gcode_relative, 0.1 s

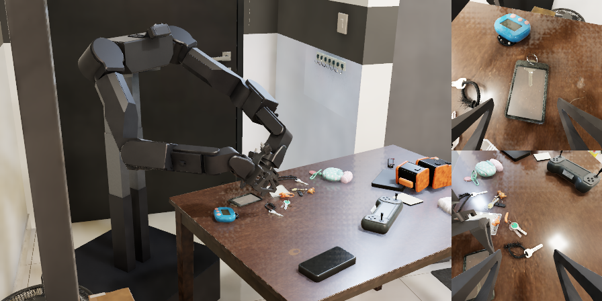R 601 -81 103, 45 62 -64, 81 -58 1, 74. L 501 -10 36, -12 -70 -70, -99 17 -1, 92. Camera 1364 -1482 802, -52 78 -34, 83 55 0

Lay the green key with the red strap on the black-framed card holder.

T1 G91 G1 X0.0 Y0.0 Z0.0 A0.0 B0.0 C0.0 S75.4
T2 G91 G1 X-0.1 Y0.1 Z0.7 A0.0 B0.0 C0.0 S92.0
